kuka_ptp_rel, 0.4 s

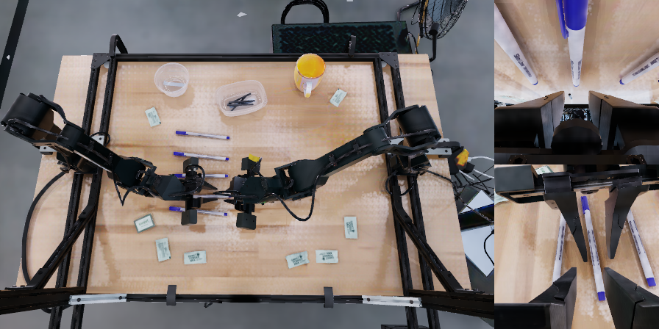R joints 18 114 67 5 15 15, -106 40 70, 5 75 -65, 100 -7 0, 20. L joints -21 99 29 30 -19 -14, -93 86 32, 3 -80 -59, 100 3 1, 23. Camera -309 -17 972, 31 1 -95, 1 -100 -1

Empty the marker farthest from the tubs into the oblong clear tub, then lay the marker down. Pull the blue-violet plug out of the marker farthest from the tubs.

R: PTP_REL {A1 5.00, A2 5.89, A3 0.31, A4 4.81, A5 4.84, A6 4.12}
R: GRIP(20.7)
L: GRIP(24.3)
